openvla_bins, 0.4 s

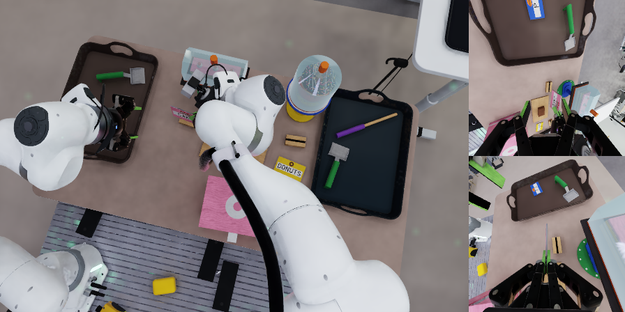R -119 -116 966, -60 9 80, 39 -83 39, 4. L -273 -93 885, 23 -13 96, 19 -97 -18, 73. Camera 1048, 0 -22 -98

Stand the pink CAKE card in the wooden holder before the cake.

125 123 167 165 127 117 0 96 117 155 115 103 121 213
